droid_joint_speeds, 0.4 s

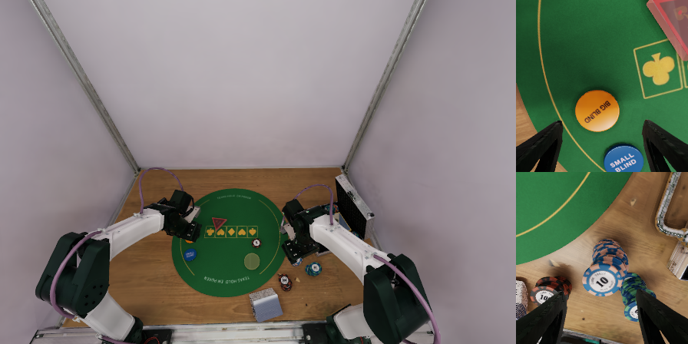R joints 23 85 59 -64 0 -1, 224 -210 87, 0 0 -100, 40 -92 0, 57. L joints -17 99 62 -39 0 0, 338 202 48, 24 -7 -97, -29 -96 0, 66. Camera -64 -50 817, 69 -3 -72, -3 -100 1

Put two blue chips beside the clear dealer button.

[0.00, 0.05, -0.12, 0.17, 0.00, 0.00, 0.35, 0.04, 0.15, -0.09, 0.24, 0.01, 0.04, 0.25]
